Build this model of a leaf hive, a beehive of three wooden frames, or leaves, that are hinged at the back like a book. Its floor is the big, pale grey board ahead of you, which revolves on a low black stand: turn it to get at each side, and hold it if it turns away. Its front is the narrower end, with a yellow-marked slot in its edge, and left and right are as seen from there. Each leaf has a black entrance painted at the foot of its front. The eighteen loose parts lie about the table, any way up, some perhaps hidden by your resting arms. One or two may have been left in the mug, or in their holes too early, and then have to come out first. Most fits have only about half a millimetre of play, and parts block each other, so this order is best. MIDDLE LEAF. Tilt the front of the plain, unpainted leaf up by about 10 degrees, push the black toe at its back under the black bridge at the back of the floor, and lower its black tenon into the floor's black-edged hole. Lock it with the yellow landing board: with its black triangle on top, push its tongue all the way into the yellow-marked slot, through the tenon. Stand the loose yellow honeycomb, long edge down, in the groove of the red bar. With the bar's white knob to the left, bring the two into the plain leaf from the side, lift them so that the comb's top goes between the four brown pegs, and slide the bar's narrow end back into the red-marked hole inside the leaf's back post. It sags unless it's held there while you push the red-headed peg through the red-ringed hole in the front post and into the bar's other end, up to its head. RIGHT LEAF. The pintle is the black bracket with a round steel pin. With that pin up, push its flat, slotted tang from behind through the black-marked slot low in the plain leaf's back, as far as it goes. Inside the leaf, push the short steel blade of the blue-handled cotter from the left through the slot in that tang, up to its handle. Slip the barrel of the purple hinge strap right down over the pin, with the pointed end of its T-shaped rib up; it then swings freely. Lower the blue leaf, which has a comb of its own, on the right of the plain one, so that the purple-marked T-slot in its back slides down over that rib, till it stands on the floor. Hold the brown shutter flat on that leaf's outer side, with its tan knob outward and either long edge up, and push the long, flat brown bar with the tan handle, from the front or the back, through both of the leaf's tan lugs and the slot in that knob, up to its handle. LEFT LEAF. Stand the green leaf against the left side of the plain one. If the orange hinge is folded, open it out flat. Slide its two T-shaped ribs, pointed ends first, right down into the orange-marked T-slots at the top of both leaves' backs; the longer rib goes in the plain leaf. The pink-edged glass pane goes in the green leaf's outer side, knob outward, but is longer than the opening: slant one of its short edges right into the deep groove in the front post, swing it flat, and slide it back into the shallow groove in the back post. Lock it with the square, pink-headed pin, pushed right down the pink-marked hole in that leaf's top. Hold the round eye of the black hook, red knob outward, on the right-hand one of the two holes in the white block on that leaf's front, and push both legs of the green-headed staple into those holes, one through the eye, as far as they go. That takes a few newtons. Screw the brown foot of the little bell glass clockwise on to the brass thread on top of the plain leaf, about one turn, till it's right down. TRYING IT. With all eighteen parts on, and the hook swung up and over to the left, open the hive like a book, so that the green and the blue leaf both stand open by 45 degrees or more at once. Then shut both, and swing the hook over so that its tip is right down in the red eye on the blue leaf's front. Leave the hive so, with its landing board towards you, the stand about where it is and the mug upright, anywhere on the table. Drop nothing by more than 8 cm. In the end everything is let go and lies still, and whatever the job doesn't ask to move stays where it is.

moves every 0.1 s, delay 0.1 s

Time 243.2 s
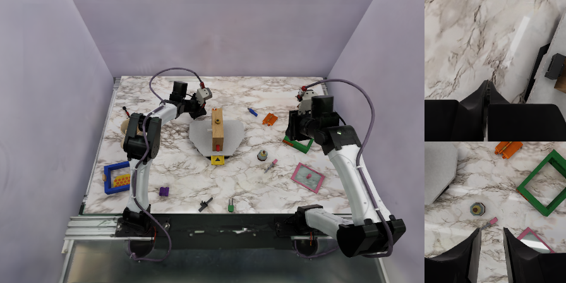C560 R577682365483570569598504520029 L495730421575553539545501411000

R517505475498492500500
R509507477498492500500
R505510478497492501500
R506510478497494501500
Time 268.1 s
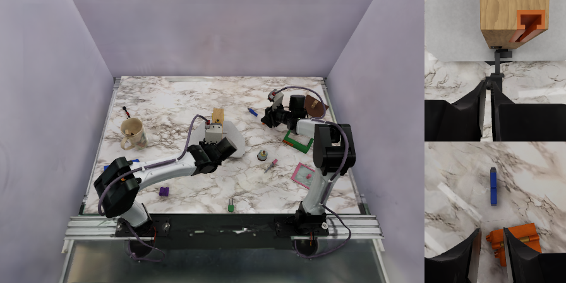C560 R562728415441550563573499569029 L501715357503569572600501496006

hold
hold
hold
hold
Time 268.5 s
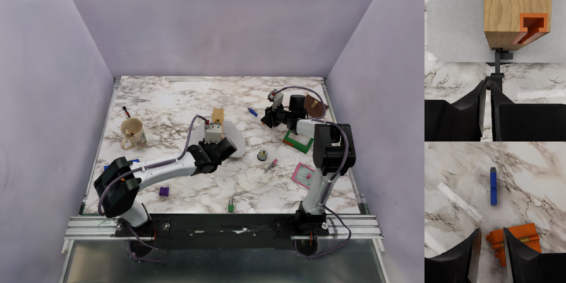C560 R562728415441550563573499569029 L500715357502569572600501497006

hold
hold
hold
hold
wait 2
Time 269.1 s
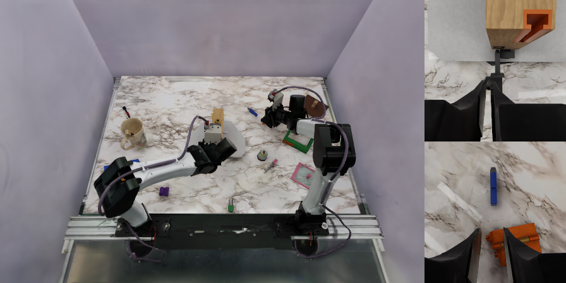C560 R562728415441550563573499569029 L500716357502569572600501497006

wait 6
L502499502
L503498503
L503498505
L503498507
L504498509
L505498510
L505498511
L505499512
L506499513
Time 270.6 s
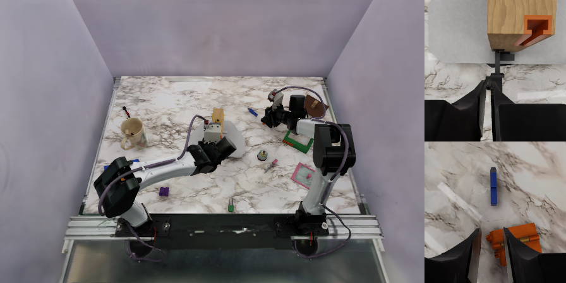C560 R562728415441550563573499569029 L500715358502569572600501497006

L506498514
L507498516
L507497518
L507497519
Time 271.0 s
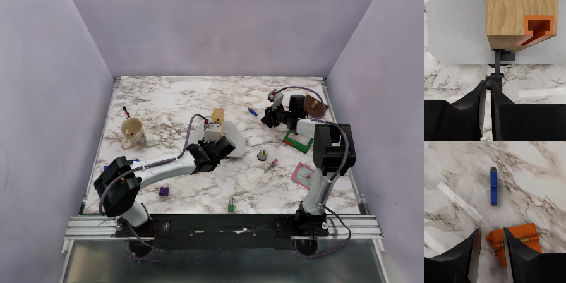C560 R562728415441550563573499569029 L500716358503570571600501495006

L500500500500500500494
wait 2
L498500502
L498499502
L499498501
L500498501
L500497501
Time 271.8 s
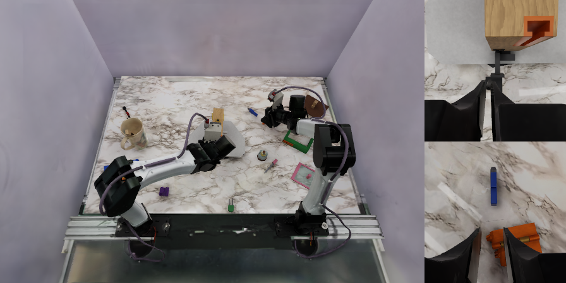C560 R562728415441550563573499569029 L500716358503571571600501495006

L500497501
L501496502
L500496502
L500496502
L500496502
L500496502
L501496502
L501496502
L501496502
L502496502
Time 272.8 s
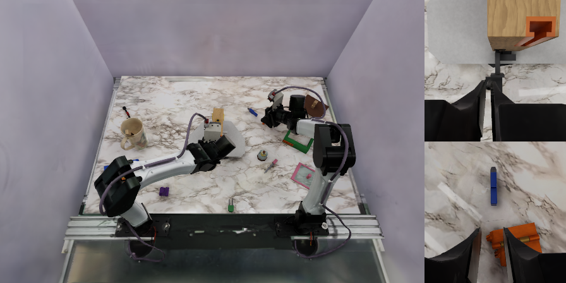C560 R562728415441550563573499569029 L499716358502571571600502496006

L502498502
L503499502
L503499502
L503499502
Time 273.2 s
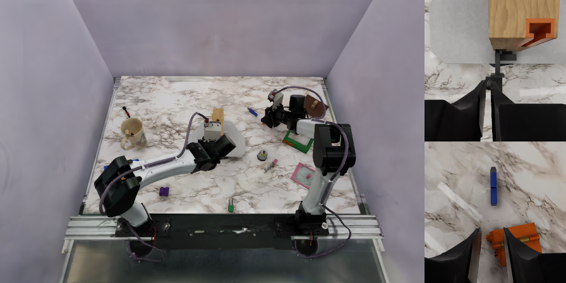C560 R562728415441550563573499569029 L499715358501571571600502496006

L503499502
L502500502
L502500501
L502500501
L502500501
L502500501
L502500501
L502500501
L502500501
L502500501
L502500501
L502500501
L502500501
L502500499
L501500497
L502499494
L501500492
L500500493
L497501494
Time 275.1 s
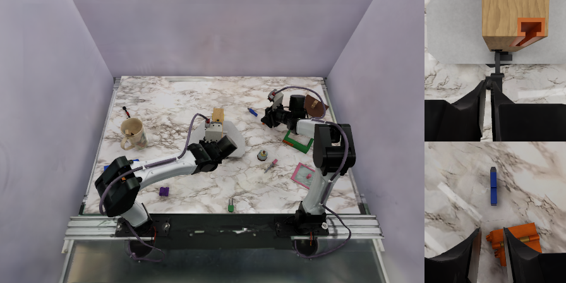C560 R562728415441550563573499569029 L501715358502569572600501496006

L496502497497501502494
L496502499497501502494
L496502499497501502494
L497501499497501501494
L498501498497501501494
L498501497497501501494
L498502497497501501494
L498502497497502501494
L498502497498501501494
L498502497
L498502497
L498502497
L498502497
L497502497
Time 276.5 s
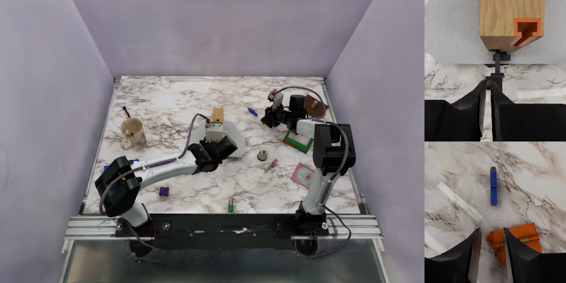C560 R562728415441550563573499569029 L501714358503569572600500496006

L497502497
L497502498
L497502497
L497502498
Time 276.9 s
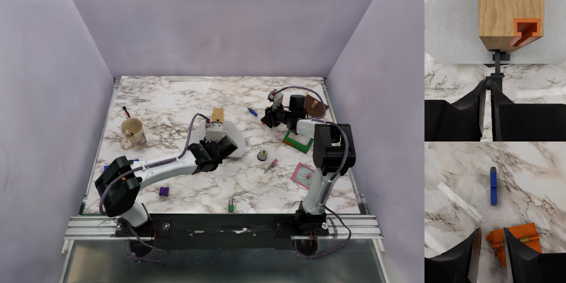C560 R562728415441550563573499569029 L501714358503570572600500496006

L497502498
L498501498
L498501498
hold
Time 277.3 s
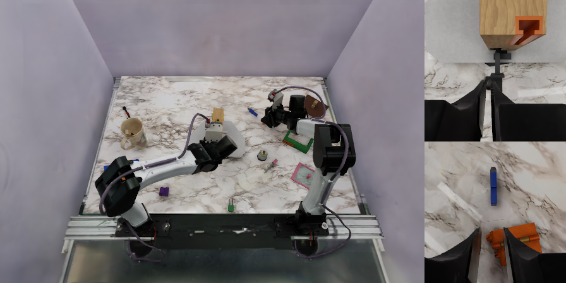C560 R562728415441550563573499569029 L501715358503570571600501495006

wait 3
L499500501
hold
L499500503
L499500504
L499500505
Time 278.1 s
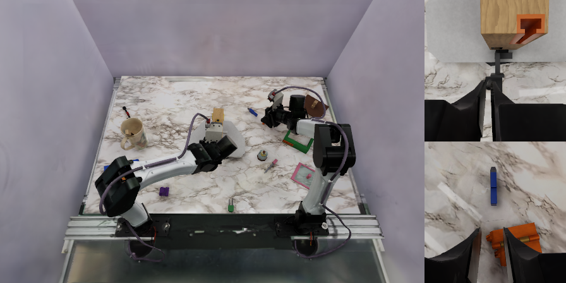C560 R562728415441550563573499569029 L500715358502570571600502495006

L501500506
L502500507
L503500509
L503499512
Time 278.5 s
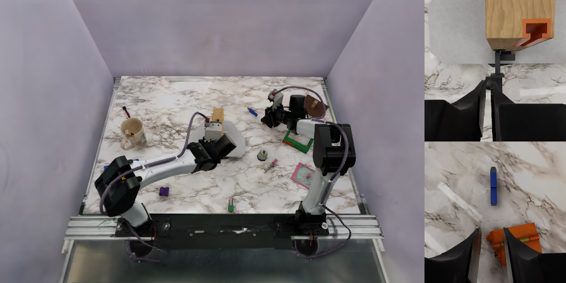C560 R562728415441550563573499569029 L500715358502571570600502495006

L503499515
L504498515
L504498518
L504498520503498499494
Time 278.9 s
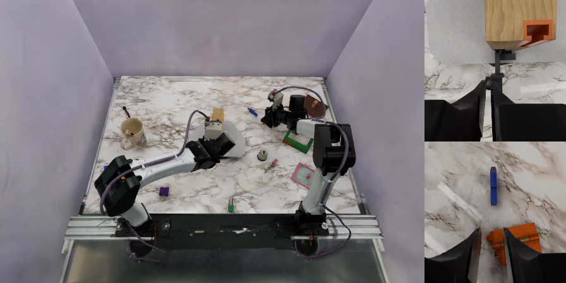C560 R562728415441550563573499569029 L500715359503573568600503493006

L505497521504498498494
L500500500500500500494
L500500500500500500494
hold
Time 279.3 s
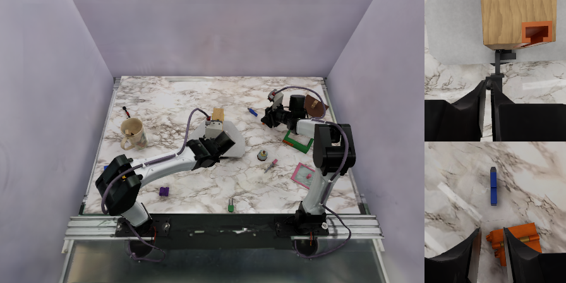C560 R562728415441550563573499569029 L499716359503574567600503491006

hold
L500499498
L500498496
L500498493501499499494
L500497492503497499494
L500497491504496498494
L501498490505496498494
L499499490506495498494
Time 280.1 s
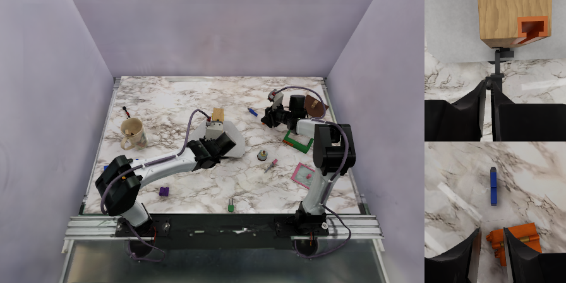C560 R562728415441550563573499569029 L501715357504573568600502491006

L497499492506494498494
L497499497506495498494
L498498502505496498494
L498498505504496498494
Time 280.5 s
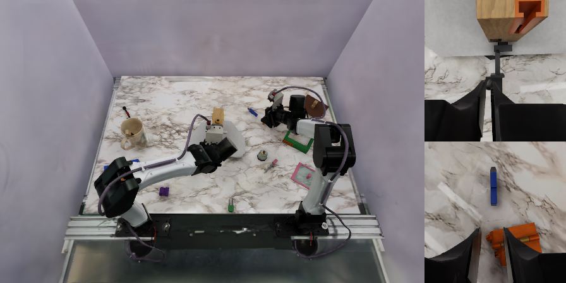C560 R562728415441550563573499569029 L500716355503572569600502493006

L499498507504497498494
L498498508504497498494
L499498509504497499494
L499499508504497499494
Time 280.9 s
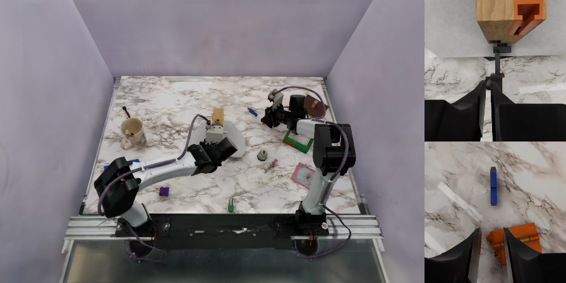C560 R562728415441550563573499569029 L501715356504571570600501493006

L498499507503497499494
L498499507503497499494
L498499506503498500494
L499499505503498500494
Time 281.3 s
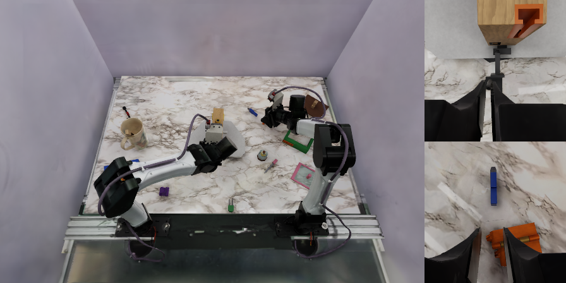C560 R562728415441550563573499569029 L501715356504571570600501494006

L499499505503498500494
L499499505503498500494
L499500504
L498501502
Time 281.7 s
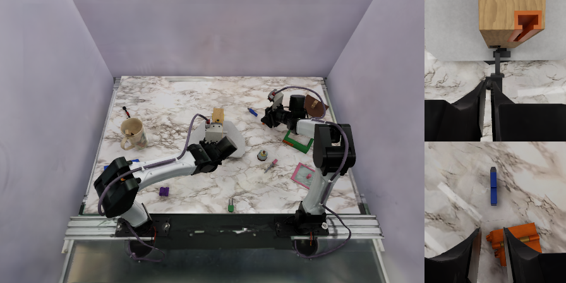C560 R562728415441550563573499569029 L501714357503569572600500495006

L498502501
L498503499
L498504499
L498504499
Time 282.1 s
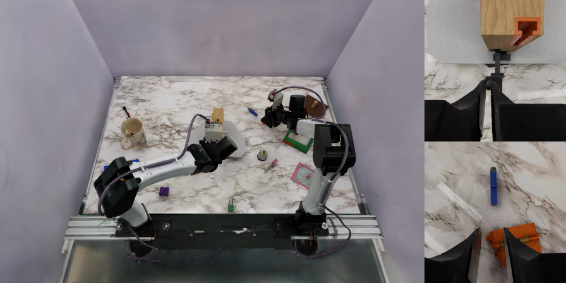C560 R562728415441550563573499569029 L501714358503569573600500496006

L499503499
L499502499
L500502499
L500502499
L500502499
L500502499
hold
L500502499
L500502500
L500502500
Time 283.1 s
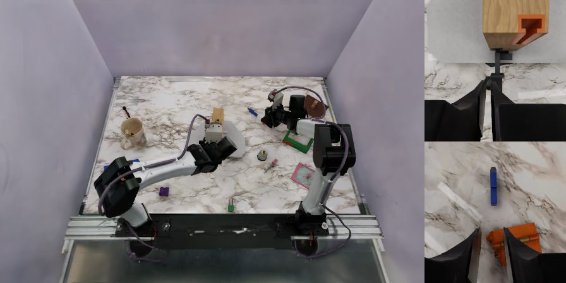C560 R562728415441550563573499569029 L500715358502569572600501496006

L501502501
L501501501
L501501502
L501500503
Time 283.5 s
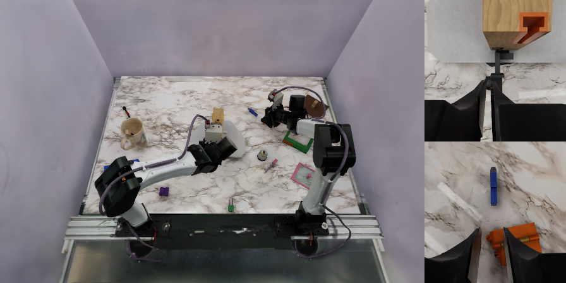C560 R562728415441550563573499569029 L500715358502569572600502496006

L501500503
L502500503
L502500503
L502499502
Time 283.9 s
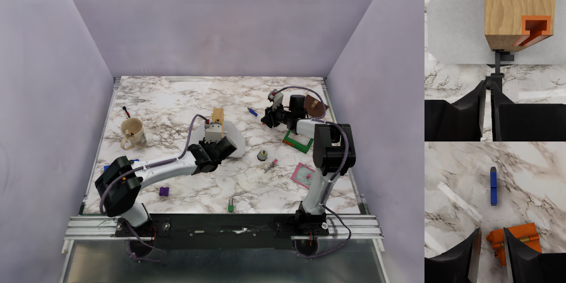C560 R562728415441550563573499569029 L500716358502569572600501497006

L502499502
L502498501
L502499501
L502499501
L502499501
hold
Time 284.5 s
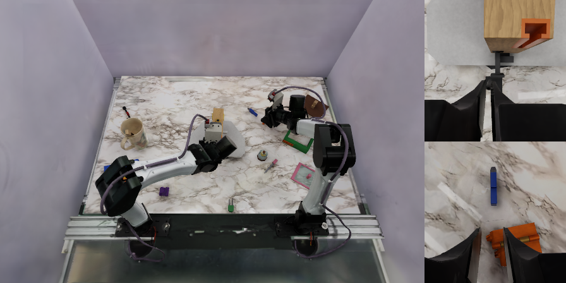C560 R562728415441550563573499569029 L500716359502569572600501497006

hold
hold
hold
hold
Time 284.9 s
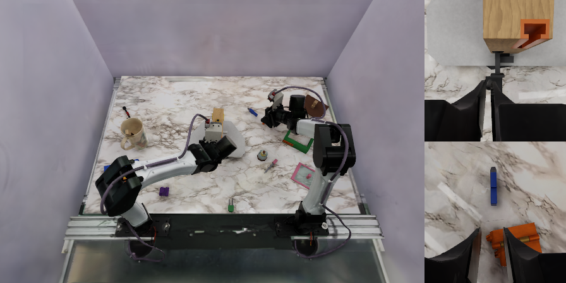C560 R562728415441550563573499569029 L500716359502569572600501496006

hold
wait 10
L500498502
L500497505
L500497508
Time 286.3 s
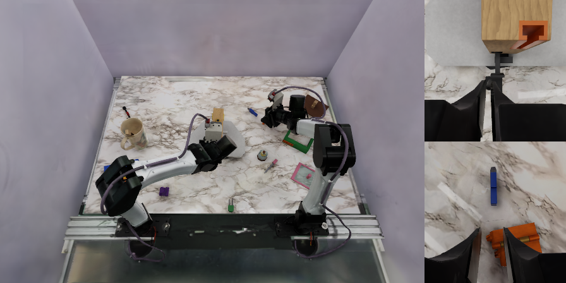C560 R562728415441550563573499569029 L501716359503570572600501496006

L500497510
L500497513
L500498515
L500500500500500500494
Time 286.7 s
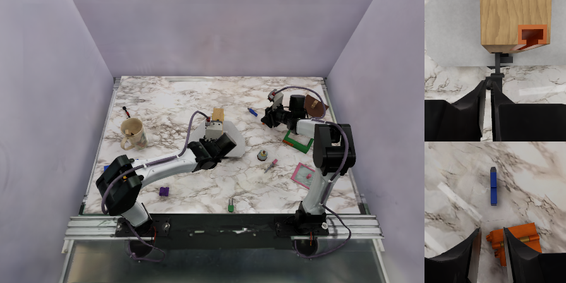C560 R562728415441550563573499569029 L501715359503572570600502494006

L500500500500500500494
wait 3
L500499500502499500494
L499499500
L499498499502498500494
L498498501503497500494
L498497502503497500494
L497497504503497500494
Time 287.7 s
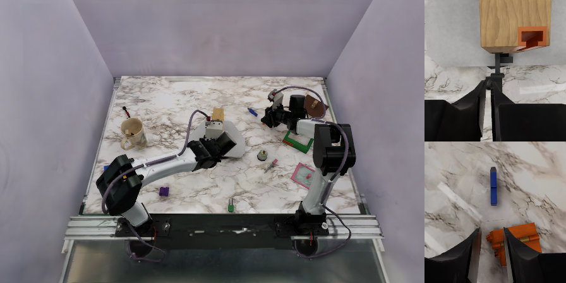C560 R562728415441550563573499569029 L501715359503572570600502494006

L497497504503497500494
L497497505503497500494
L498496506503497500494
L498496506503497500494
L499496507503498500494
L499496507503498500494
L499496507503498500494
L499496507503498500494
L499496507503498500494
L499496506503498500494
L499496506503498500494
L499496506503498500494
L499496506503498500494
L499496506503498500494
L500497502
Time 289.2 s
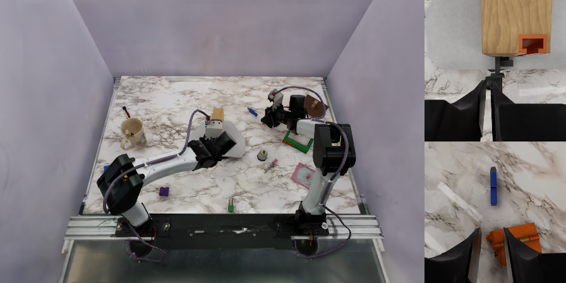C560 R562728415441550563573499569029 L501715361502570571600501496006

L499497499
L499497499
L499497499
L499497499
L499497499
L498497500
L498497500
L498497500
L498497500
L498497500
L498498500
L498498500
L498498500
L498498500
L498498500
L499499502
L499499505
L499499507
L501499509
L501499510
L502499512
L502499515
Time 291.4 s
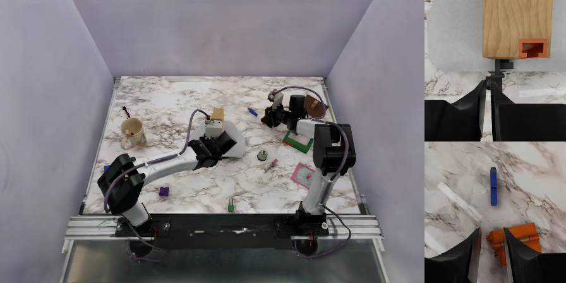C560 R562728415441550563573499569029 L501715362502571571600502496006

L502499517
L502500519
L502500521
L502500520502499499494
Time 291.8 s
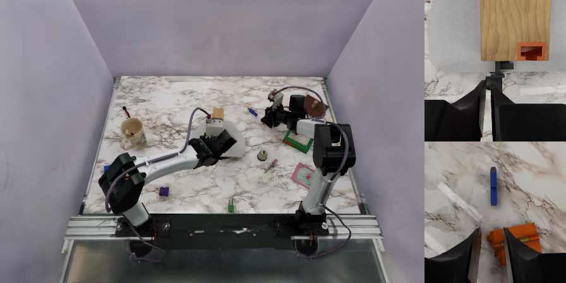C560 R562728415441550563573499569029 L501715362502572570600503495006

L502500518503499498494
L502500516503499498494
L503500516503499498494
L503500516503499498494
L502500516503499498494
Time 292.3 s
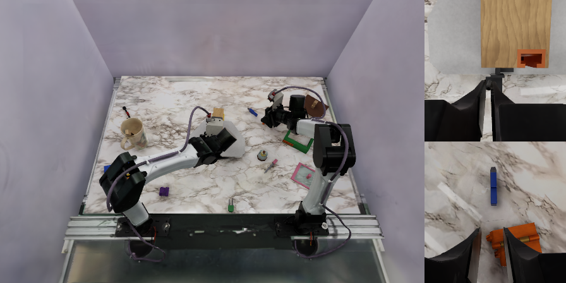C560 R562728415441550563573499569029 L500715363501572570600503495006

L503500515503499498494
L500500500500500500494
L500500500
hold
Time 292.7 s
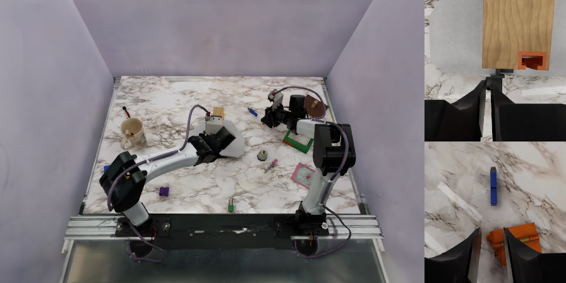C560 R562728415441550563573499569029 L500715364501572570600504495006

hold
L501500499500500500514
L501500499500500500510
L501500499500500500508
L504506492497503500500
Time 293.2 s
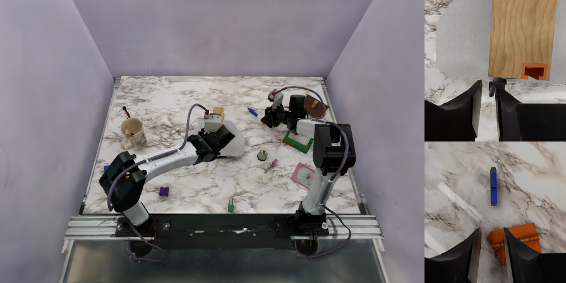C560 R562728415441550563573499569029 L498712368498568574600504500016

L505510486494504500500
L504511486494504500500
L503510480494504500500
L502509474494504500500
L500510470495503500484
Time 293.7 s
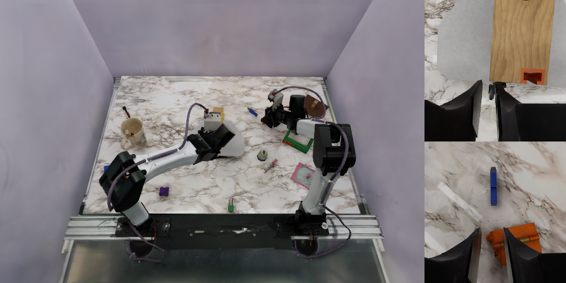C560 R562728415441550563573499569029 L499713367499569573600504497016

L497509469497502500484
L497511473499501499492
L498514472500501499495
L499517469500503499495
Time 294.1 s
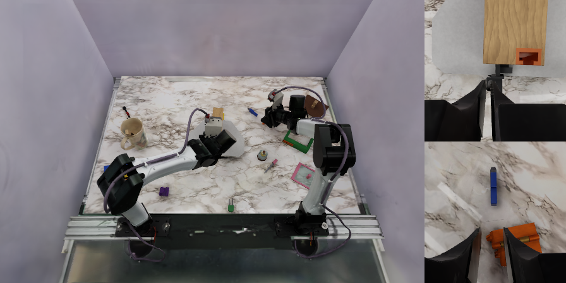C560 R562728415441550563573499569029 L500714363501566575600502498006

L500521468500504500495
L501524466499505500495
L501528465497505501495
L502532465495506501495
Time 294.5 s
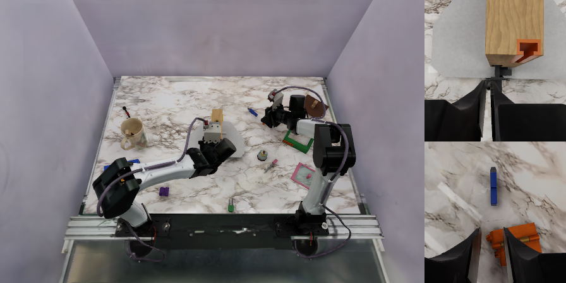C560 R562728415441550563573499569029 L500713361501557582600499499006

L503535465493506501495
L502539468491507501495
L502542469488507502495
L501544470486508503495
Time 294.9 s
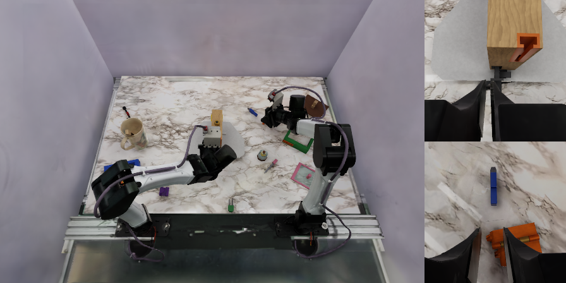C560 R562728415441550563573499569029 L501713360501551586600497501006

L502544472485508504495
L502544475484508504495
L502544478484509504495
L502544480484509504495
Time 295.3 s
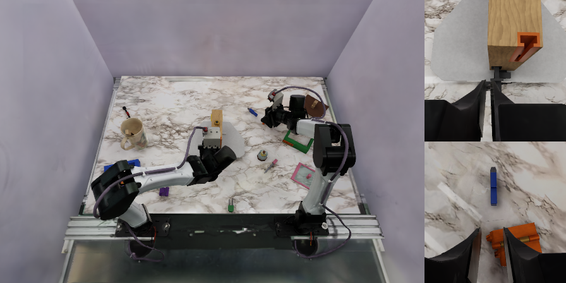C560 R562728415441550563573499569029 L501713360501550586600498500006

L502544480484509504495
L503544480484509504495
L503544480484508503495
L502544480484508503495
L502544480484508503495
L503544480484508503495
L502544480484508503495
L502544480484508503495
L502540482485508503495
L502536483487507503495
L502533485488506502495
L502529486489505502495
L502525488490505502495
L502521490492504501495
L502517492493503501495
L502514494494503501495
L502510495496502501495
L502506497497502500495
L502503499498501500495
L503500500499501499495
L503500500
L503500500
L503500500
L503500500
L503500500
L503500499
L503500499
L503500499
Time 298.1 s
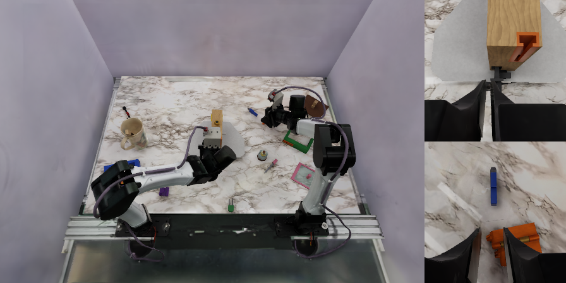C560 R562728415441550563573499569029 L501713360501550586600498500006

L503500499
L503500499
L503500499
L502500500
L502500500
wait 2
L501500500500500500514
L501500500500500500512
L501500500500500500510
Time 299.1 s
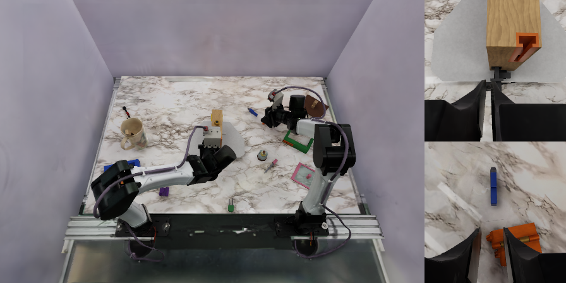C560 R562728415441550563573499569029 L502713360503552586600497498017

L498501500
L497501501
L497501501
L497500495
L497500489
L497500489
